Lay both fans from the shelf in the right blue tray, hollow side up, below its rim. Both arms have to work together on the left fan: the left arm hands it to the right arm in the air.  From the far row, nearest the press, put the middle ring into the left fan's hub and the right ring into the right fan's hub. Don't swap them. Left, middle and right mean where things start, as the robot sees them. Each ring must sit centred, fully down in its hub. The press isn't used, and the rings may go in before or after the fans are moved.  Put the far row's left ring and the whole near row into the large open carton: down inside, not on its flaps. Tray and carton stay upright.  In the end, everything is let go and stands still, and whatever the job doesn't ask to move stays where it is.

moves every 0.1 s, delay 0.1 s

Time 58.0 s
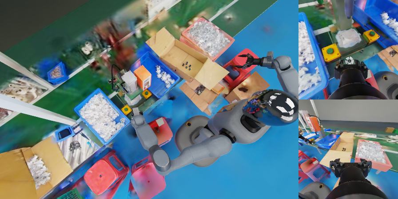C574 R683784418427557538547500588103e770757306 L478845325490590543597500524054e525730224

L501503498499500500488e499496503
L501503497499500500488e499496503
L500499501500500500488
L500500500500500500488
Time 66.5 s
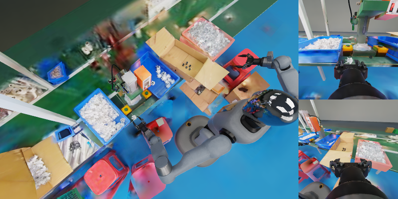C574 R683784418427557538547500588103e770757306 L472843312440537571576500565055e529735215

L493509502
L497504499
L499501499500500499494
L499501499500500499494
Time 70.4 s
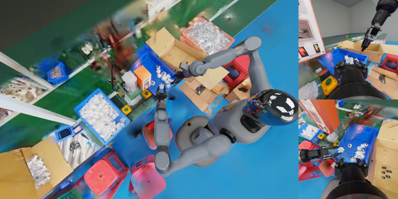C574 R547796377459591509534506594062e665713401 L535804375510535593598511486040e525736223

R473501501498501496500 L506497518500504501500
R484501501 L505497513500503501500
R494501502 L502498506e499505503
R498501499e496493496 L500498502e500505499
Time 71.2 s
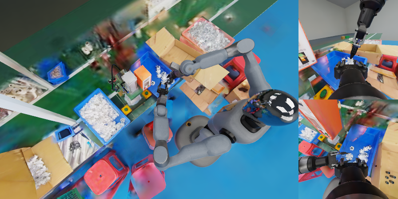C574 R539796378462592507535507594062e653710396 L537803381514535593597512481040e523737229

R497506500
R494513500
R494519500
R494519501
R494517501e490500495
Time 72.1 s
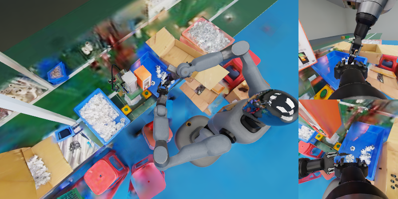C574 R536806377462592507535507594062e648712395 L537803380514535593597512481040e523737229

R500500501500500500494
R500500501500500500488
R500500501500500500488
R500500501500500499488
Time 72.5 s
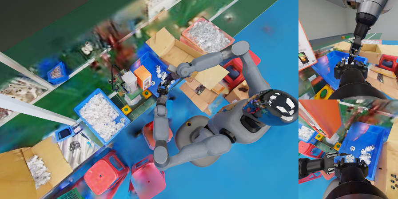C574 R536806378462592507535507593049e648712395 L537803380514535593597512481040e523737229

R500500500500500500488
R500500500500500500488
R500500500500499500488
R500500500500499500494
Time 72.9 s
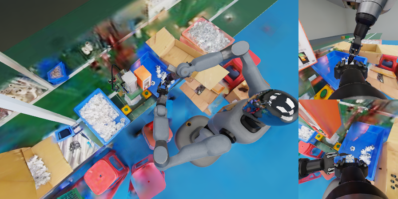C574 R535806378462592507534507594043e648712395 L537803380514535593597512481040e523737229

R500500500500500500494
R500500500500500500494
R500500500500500500504
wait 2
L500500501500500500518
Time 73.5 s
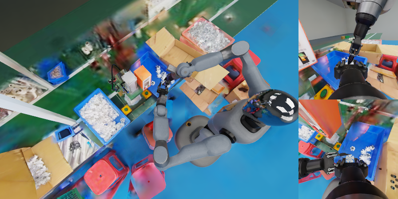C574 R535806378462592507534507594043e648712395 L537803380514535593597512481040e523737229

L500500501500500500518
L500500500500500500514
hold
hold
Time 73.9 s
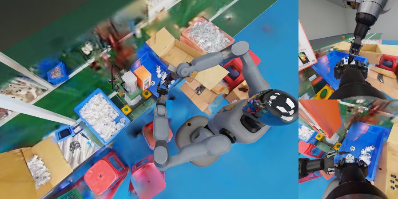C574 R535806378462592507534507594043e648712395 L537803380514535593597512481057e524737228

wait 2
L499496490
L497492480
L491492464
L489495453
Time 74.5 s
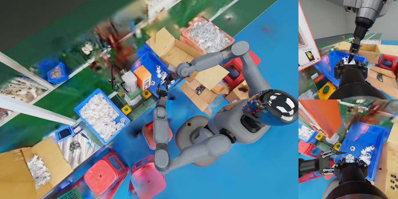C574 R535806378462592507534507594043e648712395 L536802374514535593597512481058e526736222

R497510501499502498500 L482507456494490497494
R493520502499504497500e484506493 L481516466489482495494
R487536503498506495500e474518489 L485522473489482494490
R483546505497509494500 L480529475489482494493
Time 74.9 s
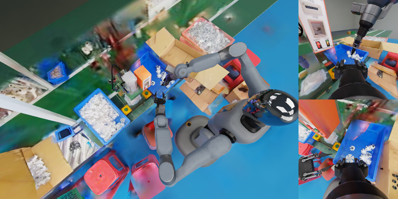C574 R533811378465594507538507592043e644715393 L527806358499545589600506498052e532735208

R484553507497508495500 L475531475488481494490
R484553507498506496500 L472529474488481494492
R490543506499504498500e485538491 L469525474488481494489
R494532504e494532496 L466522474488481495492
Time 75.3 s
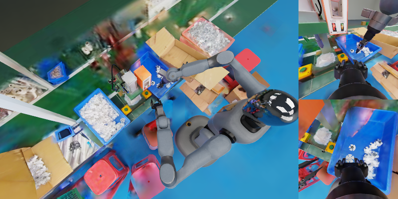C574 R527831380472596507547507588043e633727387 L515819347480561576596499526041e533735207

R497522502 L466518479489481496490e496507507
R497517500 L466516483489481495493e493509513
R498509498500500500514 L474523487492487496494
R500504499500500500514 L475525492495493499500
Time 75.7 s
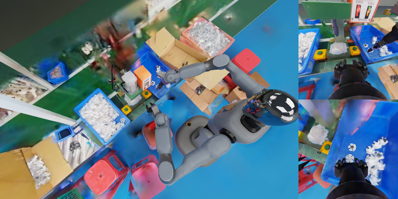C574 R526840381472596507548507587046e631736386 L500828338466575557585499553030e531737211

R500501499500500500510 L483526495497496499500
L490522500
L497513501
L499505499
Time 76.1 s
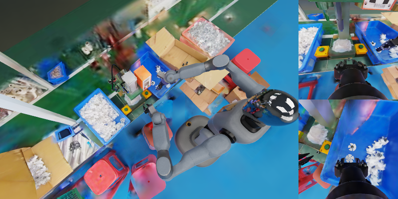C574 R526840381472596507548507587056e631736386 L496836337464577553583500556028e529739215

hold
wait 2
R501489499 L498506503
R503478498 L496512507
R508459500 L494516508
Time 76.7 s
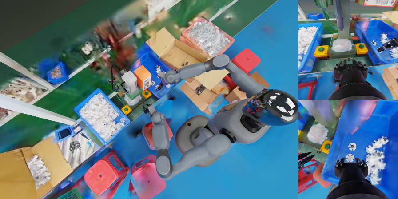C574 R527837380473596507548507587056e633732388 L495839339465577554583500555028e528740217

R514447500 L493516507
R527445503503499505500 L493514506
R539450505506498509500e557475532 L495512505
R553462506507497509500e568482532 L497507502
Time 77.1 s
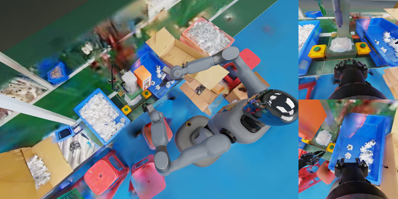C574 R535819383468594511549507587056e644723394 L493843342464577554583500556028e526742221

R557468501506497509500 L499503500
R561474501507498509516 L499500500500500500472
R562478502507498510516 L499500500500500500472
R564482500506497509522 L500500500500500500483
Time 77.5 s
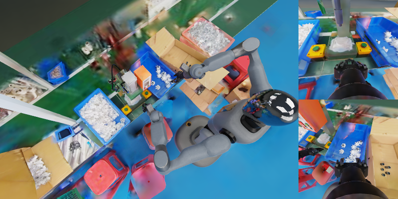C574 R561805388453586521547503588069e678717404 L492845342464577553583500556018e526742223

R565482501506497509514 L500500500500500500483
R563482501506498509520 L500500500500500500483
R562482501506499509514e587506482
R551485500505498508516
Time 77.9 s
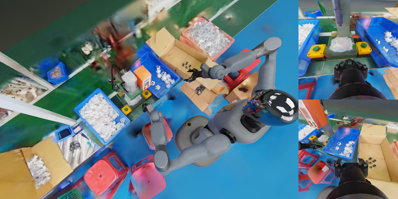C574 R587797391442576529545500589092e711719402 L492845342464577553583500556018e526742223

R541488499504498506510
R526492499502499504508
R515495498501500503500
R506497499
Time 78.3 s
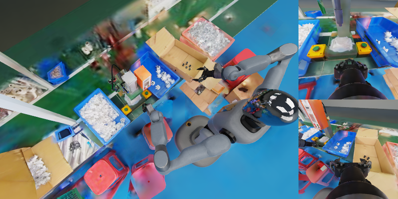C574 R599794392437571531544500590102e731722395 L492845342464577553583500556018e526742223

R502499499
hold
hold
L503488500
L505476499
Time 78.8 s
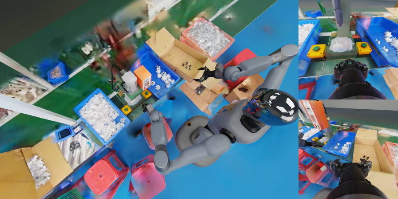C574 R600794391437571531544500590103e733723393 L493844342464577553583500556018e526742222

L517459504499500499490
L529450509498499498490
L544447519498500497490
L550451520496500496490
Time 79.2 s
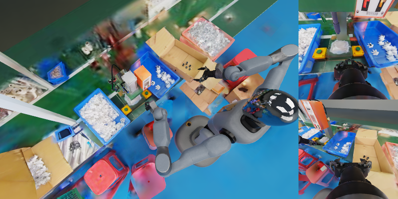C574 R600794392436571531544500590103e733723393 L503827343466581548581500558018e526738223

L552459533495501496490
L548466543495500496490
L538485553495500496490e487504570
L525498560495499497490e493508577
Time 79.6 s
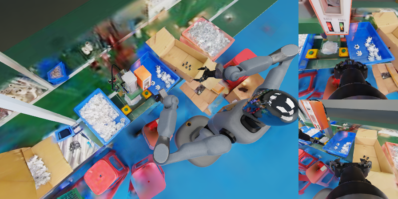C574 R600794392436571531544500590103e733723393 L524815360471586541582500558018e522737241

L515515550495498496490
L507520541496497497490
L499528525497497498490
L498532517
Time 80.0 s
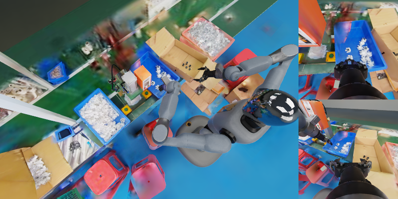C574 R600794392436571531544500590103e733723393 L530822378475590536581499559018e522740263

L494530506
L497523503
L497512501
L499504500
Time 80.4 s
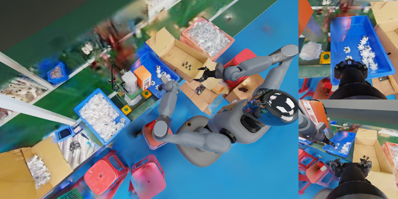C574 R600794392436571531544500590103e733723393 L528832379474590535580500560018e523744268

L500500500
hold
L498504503
L497507504
L496508503
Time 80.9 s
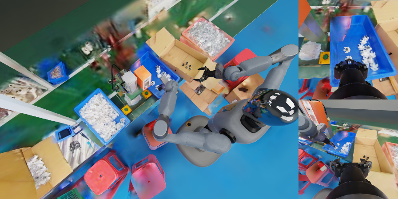C574 R600794392436571531544500590103e733723393 L527833381474590535580499560018e523745269

L496507502
L497507503
L497507503e500495505
L497507502e500494505
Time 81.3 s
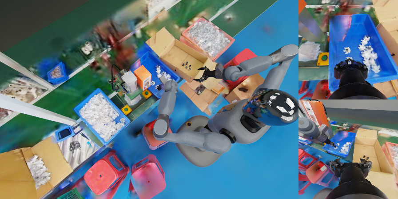C574 R600794392436571531544500590103e733723393 L526836382474590535580499560018e523745270

L497504502
L498501501
hold
hold
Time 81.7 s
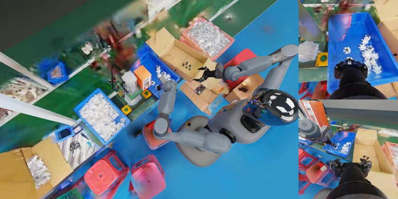C574 R600794392436571531544500590103e733723393 L526837382474590535580500560018e523744271

hold
L499500500500500500514
L500499500500500500510
L500499500500500501508
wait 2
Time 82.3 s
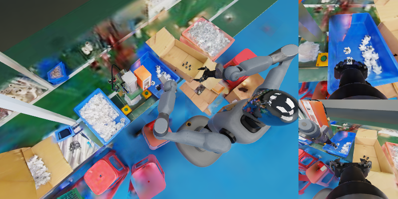C574 R600794392436571531544500590103e733723393 L526837382474590535580500560026e523744271

hold
hold
L501493498500500500514
L502486497500500500514
L501489498501500500509
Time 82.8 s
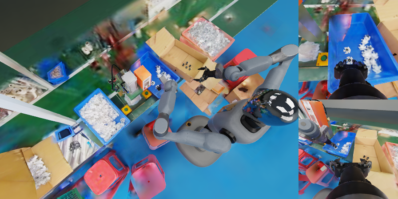C574 R600794392436571531544500590103e733723393 L526836382474590535580500560034e523744271

L500495501
L500499500
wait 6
L501488498
L503477496
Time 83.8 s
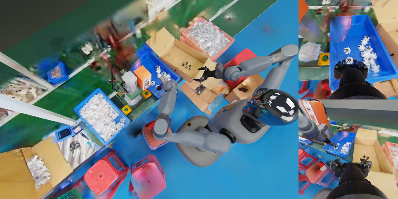C574 R600794392436571531544500590103e733723393 L526833381474590535580500560039e523742269

L506459489
L511449480501501501500
L516450466506502504526
L523458455509504506526
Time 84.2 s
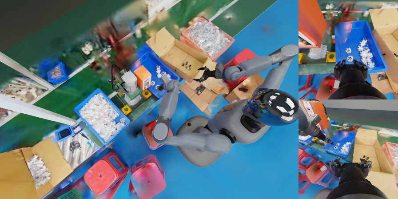C574 R600794392436571531544500590103e733723393 L528817374472589537580500561043e521737261

L528469445508504506537
L530471445508504506525
L527476451507504505529
L523480459506504504518
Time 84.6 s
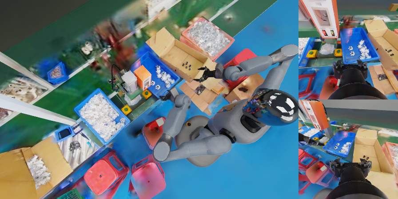C574 R600794392436571531544500590103e733723393 L537802350465580549582500558088e522734234

L516486473504503503514
L511491484502502501507
L505496493
L502499498
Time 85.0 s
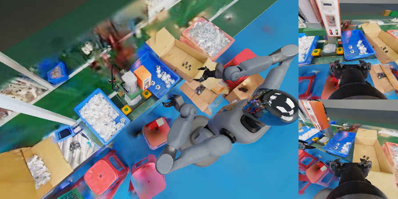C574 R600794392436571531544500590103e733723393 L541798342465577553583500556102e525733222

hold
hold
hold
hold
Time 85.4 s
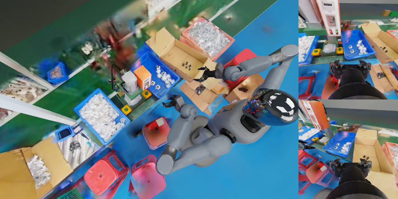C574 R600794392436571531544500590103e733723393 L542798342465577553583500556102e526733222

hold
hold
hold
hold
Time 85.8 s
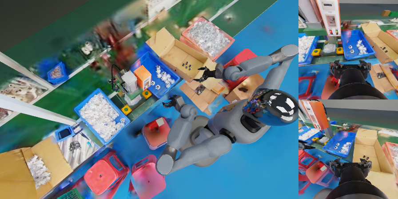C574 R600794392436571531544500590103e733723393 L542798342465577553583500556102e526733222

hold
hold
hold
hold
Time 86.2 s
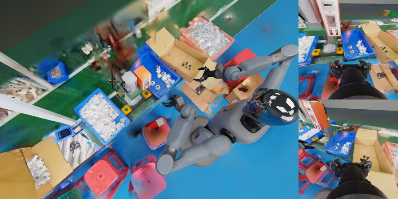C574 R600794392436571531544500590103e733723393 L542798342465577553583500555102e526733222

done
